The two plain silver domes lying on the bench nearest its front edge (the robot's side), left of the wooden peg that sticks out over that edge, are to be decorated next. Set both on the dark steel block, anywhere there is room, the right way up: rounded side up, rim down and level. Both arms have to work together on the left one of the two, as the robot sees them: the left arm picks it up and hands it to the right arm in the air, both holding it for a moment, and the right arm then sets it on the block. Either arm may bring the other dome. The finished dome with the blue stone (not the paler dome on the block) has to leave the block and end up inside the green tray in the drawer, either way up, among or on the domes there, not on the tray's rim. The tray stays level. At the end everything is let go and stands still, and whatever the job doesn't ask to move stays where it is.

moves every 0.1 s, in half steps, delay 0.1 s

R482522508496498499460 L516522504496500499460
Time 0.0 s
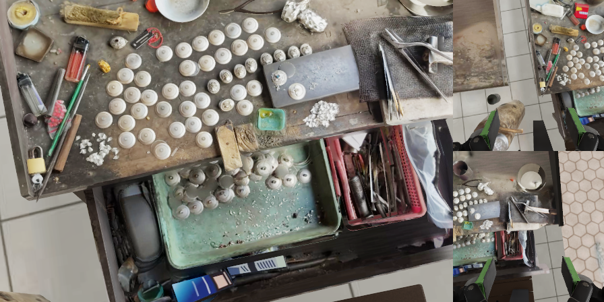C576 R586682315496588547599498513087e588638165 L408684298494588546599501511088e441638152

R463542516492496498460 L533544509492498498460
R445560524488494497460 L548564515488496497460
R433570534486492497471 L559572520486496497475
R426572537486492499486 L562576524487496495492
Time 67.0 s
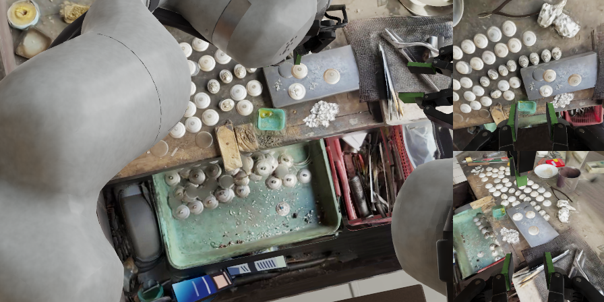C576 R562749338420556524529500596043e554626264 L517749347500600500600500505041e451631261

hold
hold
hold
hold
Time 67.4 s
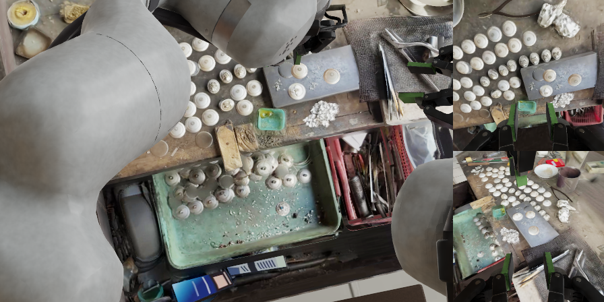C576 R562749338420556524529500596043e554626264 L516749347500600500600500505041e451631261

hold
hold
hold
hold
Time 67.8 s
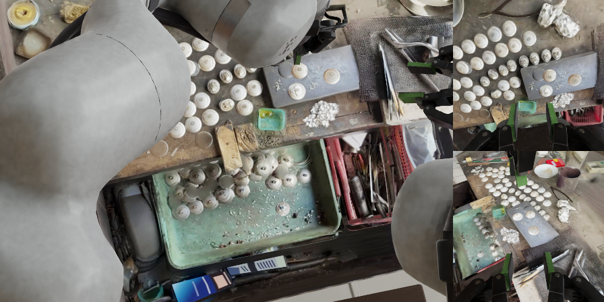C576 R562749338420556524529500596043e554626264 L516749347500600500600500505041e451631261

done
